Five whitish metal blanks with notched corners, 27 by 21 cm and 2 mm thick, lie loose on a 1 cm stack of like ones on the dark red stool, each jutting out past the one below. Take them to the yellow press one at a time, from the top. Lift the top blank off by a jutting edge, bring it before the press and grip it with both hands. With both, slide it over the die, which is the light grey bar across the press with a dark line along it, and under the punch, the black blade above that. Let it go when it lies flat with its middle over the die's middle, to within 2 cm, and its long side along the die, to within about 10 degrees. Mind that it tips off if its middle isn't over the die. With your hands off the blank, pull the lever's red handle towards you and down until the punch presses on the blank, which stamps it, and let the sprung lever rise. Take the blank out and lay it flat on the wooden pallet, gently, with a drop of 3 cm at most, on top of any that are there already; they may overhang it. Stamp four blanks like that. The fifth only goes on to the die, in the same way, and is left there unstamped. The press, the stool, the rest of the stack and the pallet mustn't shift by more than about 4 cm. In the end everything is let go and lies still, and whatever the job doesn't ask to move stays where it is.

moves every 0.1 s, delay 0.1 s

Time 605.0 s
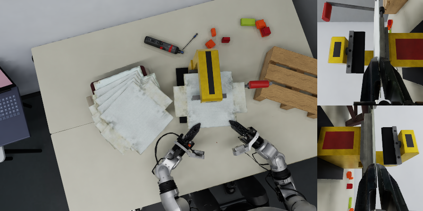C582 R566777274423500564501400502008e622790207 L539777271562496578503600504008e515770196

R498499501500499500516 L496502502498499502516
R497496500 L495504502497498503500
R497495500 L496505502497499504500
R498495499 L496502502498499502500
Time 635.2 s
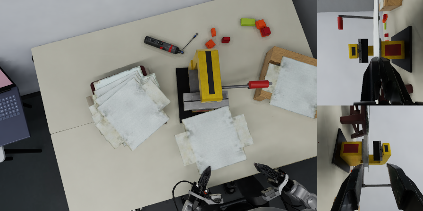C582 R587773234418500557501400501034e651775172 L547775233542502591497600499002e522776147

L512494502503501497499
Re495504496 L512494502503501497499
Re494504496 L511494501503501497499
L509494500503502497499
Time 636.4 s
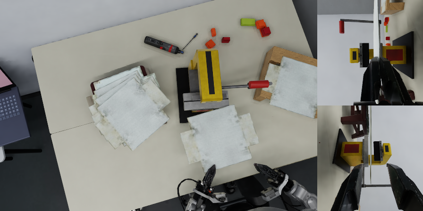C582 R587773234418500557501400501034e650776171 L551774234542499591499600501002e524778148

L501499500
hold
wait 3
R489499510
R478498519500499500500
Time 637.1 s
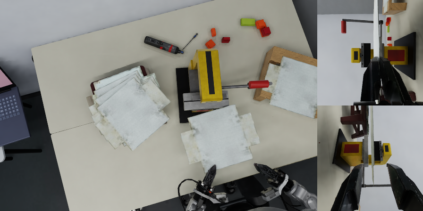C582 R586773235418500557501400501034e648778173 L551773234542498591500600502002e524779148

R474500521500499500492
R477506516498500499492
R484507510498501498492
R489505506
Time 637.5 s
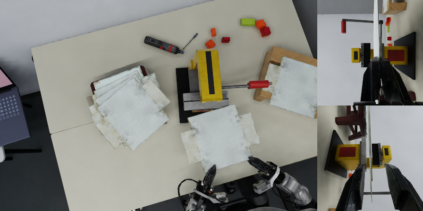C582 R578772242418498557502400501025e644785181 L551774234542498591500600502002e524779148

R495503503500500498475
R498501501500500499476
R499501500500500500490
hold
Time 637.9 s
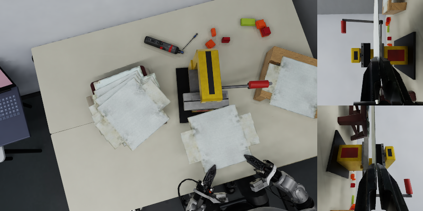C582 R577773242418501557500400502002e642786183 L551774234542498591500600502002e524779149

hold
R499498500
R496498510501502500499 L496499511500502500499
R492498519501504500499 L492499522500504500499
R489501528500505500499 L488501532499506499499
R488504531499506499499 L486505535497506499499
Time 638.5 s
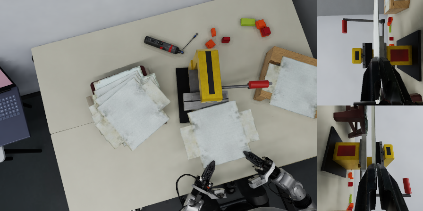C582 R575772248420499560501400500002e639788188 L549772240545497589499600504002e520780156

R487504532499506499499 L485505537497507498499
R487503532499507499499 L485505537497507498499
R487503533499507499499 L484505537498507499499
R487502533500506499499 L484504537498507499499
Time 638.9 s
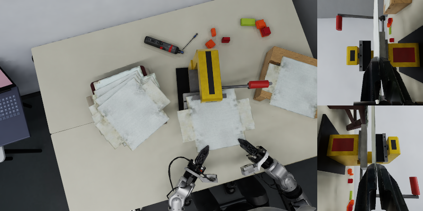C582 R571773261426500567501400501002e632791197 L544773256553498585499600503002e514778173

R490501522500504499499 L488503524498505499499
R490501522500504499499 L488503524498505499499
R488499525501505500499 L486500528499505499499
R489497523502504500499 L488498526500505500499
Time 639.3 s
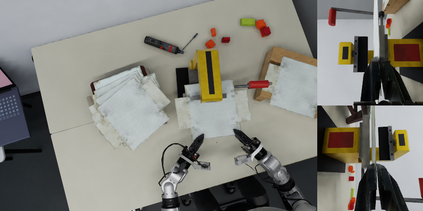C582 R568774269430501571501400502002e627791202 L540774265558499581500600502002e513775184

R491503517501503499499 L490505519499504499499
R493505514501503499499 L491507516500503499499
R494503511 L493506513
R496503508 L495505507
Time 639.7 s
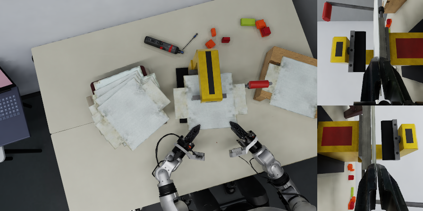C582 R565776274432502574500400502002e624791206 L538777271561499579500600501002e514771194

R497500504 L497502503
R498500503 L497501502
R499499502501500500524 L498501501499500500523
R499499501500500500524 L498500501499500500523
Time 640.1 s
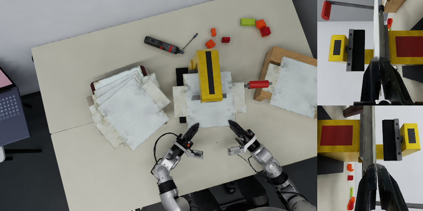C582 R565777274432500574500400501008e623791206 L538777271562496578502600503008e515769197

R499498501501499499516 L497501501499499502516
R499497501 L496501502
R499497501 L496500502
R499498501 L495501502
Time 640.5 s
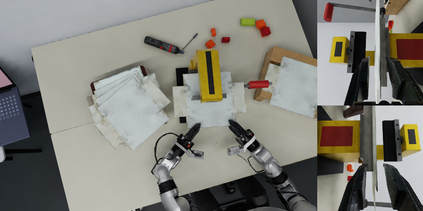C582 R564777274432500573500400501024e623791206 L539777271563497578502600503024e515769197

L496500501
R506500487500500500506 L488500489499499501508
R512500474500500500506 L480500476500499500508
R510497476 L483497479500500499505
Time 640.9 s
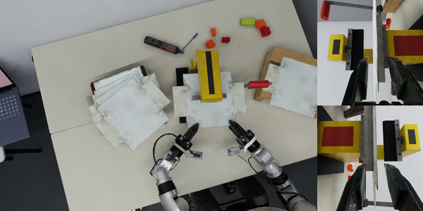C582 R566778271432501573501400503029e624791204 L534779268561500579499600500031e514769194

R509491479502500500505 L481494483502497498500
R512490479501500500505 L473494484502493498500
R514491477 L467495483501490499500
R515479487 L465492486502488499500
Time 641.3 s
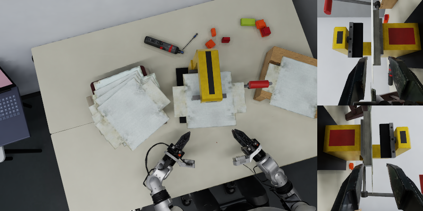C582 R570775263432501573501400502034e628792198 L526779262556500583500600500032e510769187

R517469497 L463492487502486499500
R520464502500501500500 L458493487502485499500
R518465510 L458493487502484499500
R517467517 L457493486502484499500
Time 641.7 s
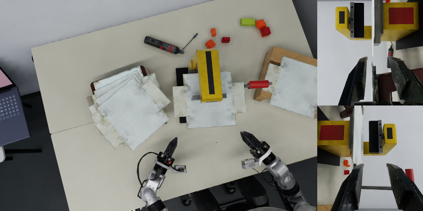C582 R576763264432500573500400500034e630790201 L513778258542499591500600501032e508769179

R515470523498502500500 L456494486501484499500
R514473527497502500508 L456493486502484500500
R513477531497502499508 L455495485501483500500
R513479533497502499505 L455496484501483500500
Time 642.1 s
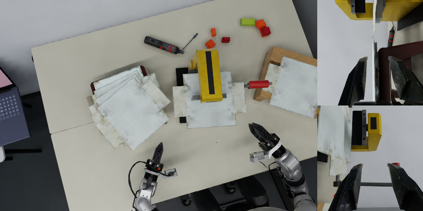C582 R580750273432500574500400500041e631785214 L498777253522499598499600501032e507767174

R513479533497502500505 L455494485501483499500
R513478533497502500505 L454495484501483499500
R513480532498502500500 L457496484501484500500
R510487523498502499500 L468497488501489500500
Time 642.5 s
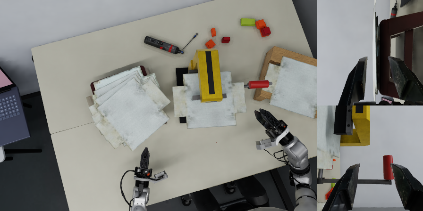C582 R582742282433501574500400501046e631778223 L485776249506499600500600501032e506766171

R509490520498502500505 L482498492500494500500
R508489517499502500505 L491499495
R508488517 L497499497
R508490515 L497499497
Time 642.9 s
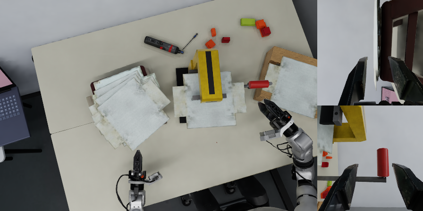C582 R584739288433502575500400502050e631773227 L481776248501498600500600502032e506766171

R507491513 L497499497
R507492511 L497499497
R506492509 L498499498
R506492508 L499500499
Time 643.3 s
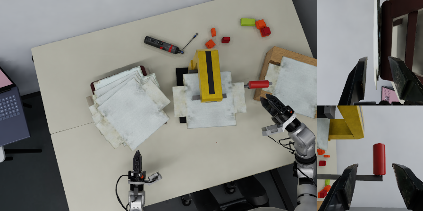C582 R585737291434503575499400503050e631770230 L481776247500499600500600501032e506765171

R506491508
R506491508
R505493506
R504496504
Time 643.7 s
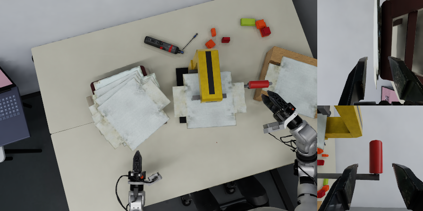C582 R585735293434503575499400503050e631769231 L481776247501499600500600501032e506765171

R504496503
R504496502
R504496502
R504496502
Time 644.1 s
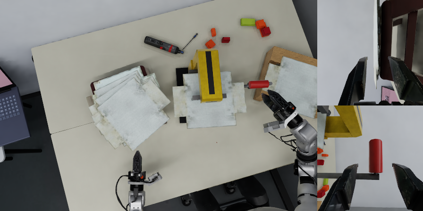C582 R586735293434503575499400503050e631768231 L481776247501499600500600501032e506765171

R503497502
R502498501
hold
hold
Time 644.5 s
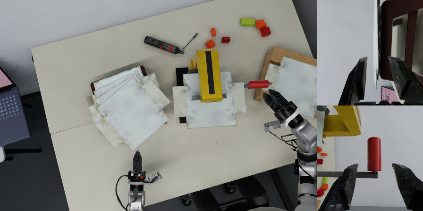C582 R586735294434502575500400503050e630767232 L481776247501499600500600501032e506765171

hold
R490499511
R480499522
R482504520
R485510517497500497492
R486508515498500498492
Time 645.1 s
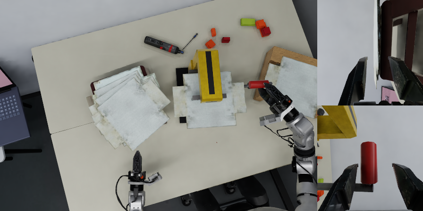C582 R582733300434501575501400503048e626764234 L481776247501499600500600501032e506765171

R486505513499500499492
R489506510
R493505505500500499460
R495503502500500499460
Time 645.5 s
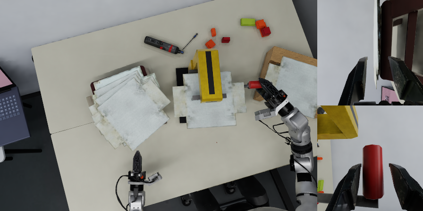C582 R578735304435503576500400505026e624762236 L481776247501499600500600501032e506765171

R496499499501499500474
R496499499501499500476
R496499499501499500476
R496499499501499500476
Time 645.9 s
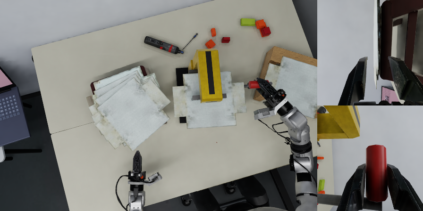C582 R578735304434503575500400504026e624762235 L481776247501499600500600501032e506765171

R497503484
R498507470
R498505472
R498509471
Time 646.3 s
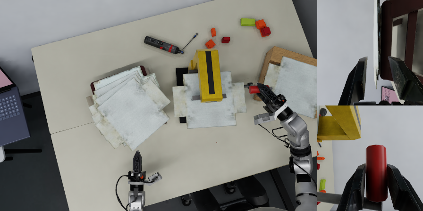C582 R579736297435502576500400503026e626767233 L481776247501499600500600501032e506765171

R498513468
R498517460
R498512472
R498515474
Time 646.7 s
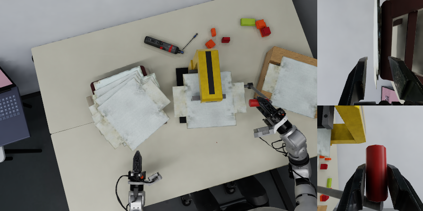C582 R579741287435502576500400503026e628775227 L481776247501499600500600501032e506765171

R498520472
R497525465
R497518476
R497521478
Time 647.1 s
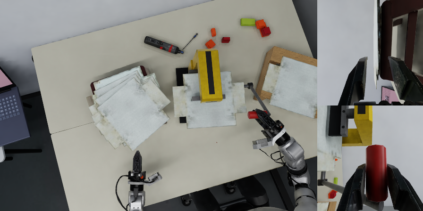C582 R580748278435502576500400503026e630782218 L481776247501499600500600501032e506765171

R496526476
R496533471
R496524480
R496526482
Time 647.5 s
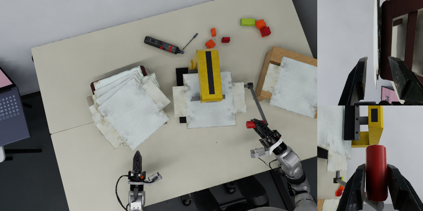C582 R580756271435501576501400502026e632787210 L481776247501499600500600501032e506765171

R496532482
R496537480
R496527486
R496524489
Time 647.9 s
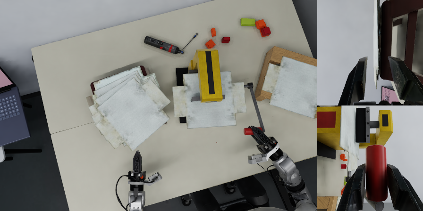C582 R581764267435500576501400501026e634789201 L481776247501499600500600501032e506765171

R495524490
R496526490497499499490
R496524492497499499490
R496519494497499499490
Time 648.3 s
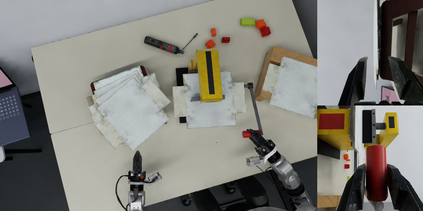C582 R581769265435499576501400500026e635790197 L481776247501499600500600501032e506765171

R497517495497499499490
R497518495496499499490
R497520495496499499490
R497520495496499499490
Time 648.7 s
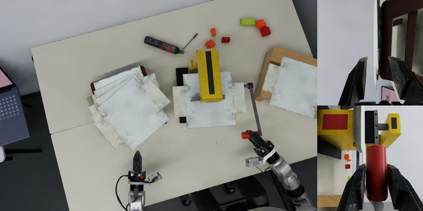C582 R581772264435498576501400498026e635790195 L481776247501499600500600501032e506765171

R497520495496500499490
R497519496495500499490
R497518496494500498490e502499495
R497519496493499498490
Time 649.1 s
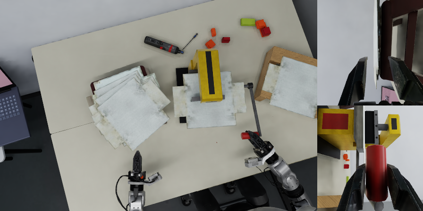C582 R581772264435495576501400495026e635790194 L481776247501499600500600501032e506765171

R497518496493499498490
R497518496493499498490
R497517495493499498490
R497517495493499498490
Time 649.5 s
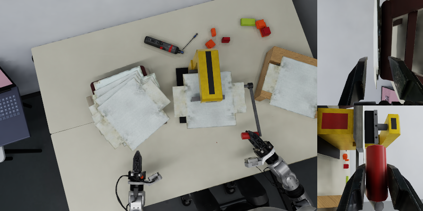C582 R581772264435495576502400495026e635790196 L481776247501499600500600501032e506765171

R497517495493499498490
R497518496493499498490
R497518496493499498490
R497518496493499498490
R497517495493499498490
R497517495493499498490
R497517495493499498490
R497518496493499498490
R497499500493499498490
R496480504493499498490
R496462512493499498490
R496456518494499498490
R496458525494498499490
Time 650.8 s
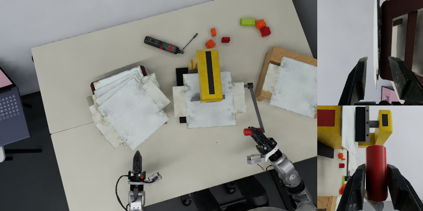C582 R581759269436498577501400499026e633787206 L481776247501499600500600501032e506765171

R495459529495498499490
R494463534497497499490
R494466537498498499490
R494472537
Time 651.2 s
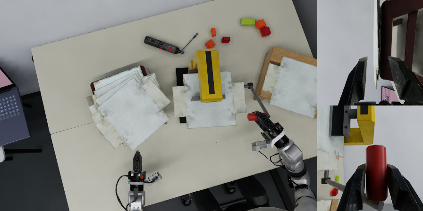C582 R580744282436502577500400503026e629779223 L481776247501499600500600501032e506765171

R495477536
R495487522501497499525
R496495508501497499525
R497499499501498500520
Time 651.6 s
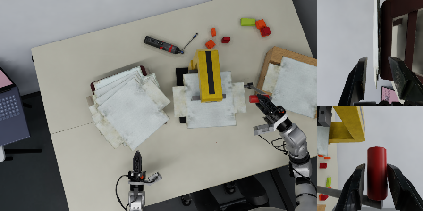C582 R578738291434502575499400502045e627771230 L481776247501499600500600501032e506765171

R500503501
R500502500
R500502500
R500502500
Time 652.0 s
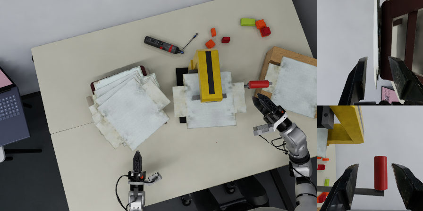C582 R578738291434502575499400502048e628772229 L481776247501499600500600501032e506765171

R506507488
R512512475
R516512465
R511503474
R505506474502498501500
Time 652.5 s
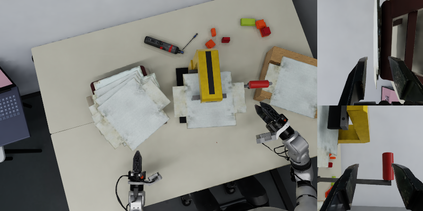C582 R583743282434503575499400503048e631777224 L481776247501499600500600501032e506765171

R500514471
R499520464
R498511473
R496515475502498500493
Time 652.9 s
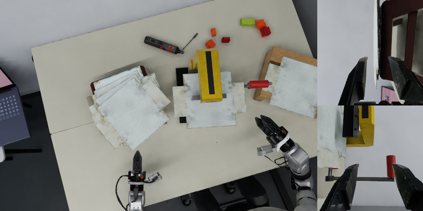C582 R583748272433502574501400503048e633783215 L481776247501499600500600501032e506765171

R493522475501497500493
R492529470501497500500
R492518477502497500500
R488521485502497500500
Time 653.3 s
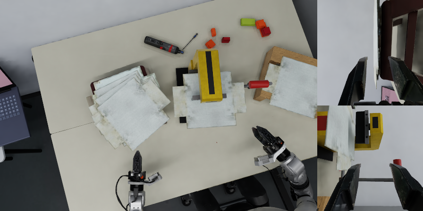C582 R582756264431502573501400503043e634788206 L481776247501499600500600501032e506765171

R483527491502497500500
R481537493500497500500
R485529495500497499500
R485524499500497499492
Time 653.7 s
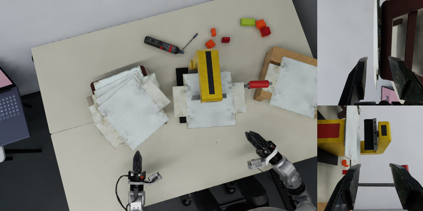C582 R577765263430500571502400502043e633790200 L481776247501499600500600501032e506765171

R486520503500497500492
R487521504
R488517503
R489514502
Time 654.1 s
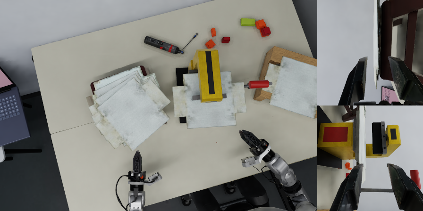C582 R574771265429500570502400502035e632790200 L481776247501499600500600501032e506765171

R491510501
R492509500500498500500
R492508500
R492508500
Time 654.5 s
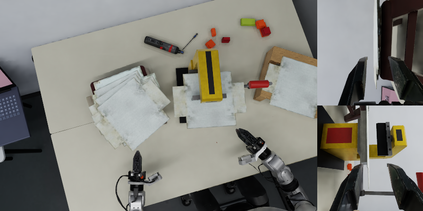C582 R572775266428500570501400501035e631791200 L481776247501499600500600501032e506765171

R492508499
R493506498
R494503497
R496501497
